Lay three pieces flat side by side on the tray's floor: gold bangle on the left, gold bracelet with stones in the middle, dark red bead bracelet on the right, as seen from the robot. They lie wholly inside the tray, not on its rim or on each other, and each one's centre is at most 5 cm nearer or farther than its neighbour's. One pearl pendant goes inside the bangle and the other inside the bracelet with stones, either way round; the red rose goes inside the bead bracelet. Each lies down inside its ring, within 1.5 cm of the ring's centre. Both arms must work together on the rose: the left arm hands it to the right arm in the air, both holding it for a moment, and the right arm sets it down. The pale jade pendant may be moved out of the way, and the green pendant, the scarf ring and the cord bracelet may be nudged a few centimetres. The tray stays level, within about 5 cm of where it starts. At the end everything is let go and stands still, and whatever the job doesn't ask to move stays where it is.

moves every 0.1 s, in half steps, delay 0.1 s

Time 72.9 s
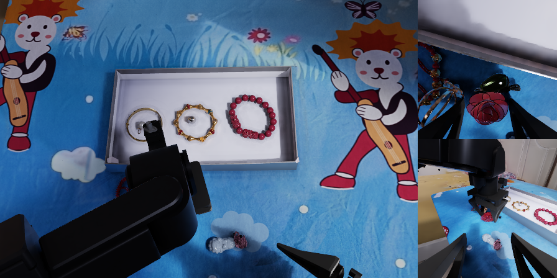C565 R510647272422514561562499578055e587634177 L479673298499600505596499527054e424610255

L502504496498502500495
L502504498500502500495
L504504498500502500495
L504502496500504500495
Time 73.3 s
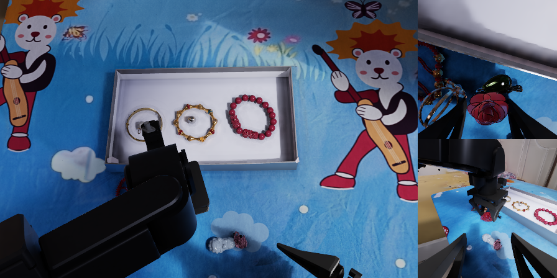C565 R510647272422514561562499578055e587634177 L478673298499600505596500527048e424610255

L504500496500504500495
L504502494500502500495
L502500496500502500495
L504502496500502500495
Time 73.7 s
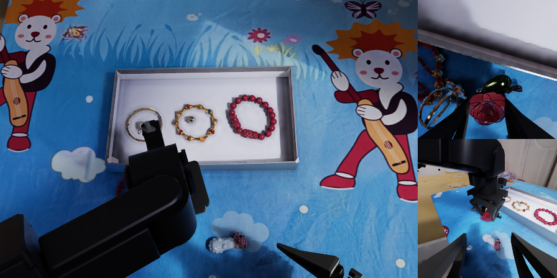C565 R510647272422514561562499578055e587634177 L478673298499600505596500527042e424610255

L504500496500504500495
L504500496500504500495
L504500496500502500495
L504502496500502500507
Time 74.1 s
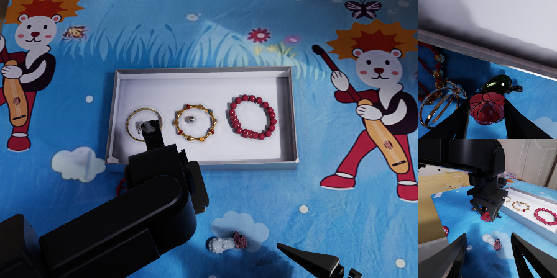C565 R510647272422514561562499578055e587634177 L478673298499600505596500527041e424610255

L504500496
L504500496
L504502496
L504502496
L502502496
L502502496
L502502496
L502482496
L502462496
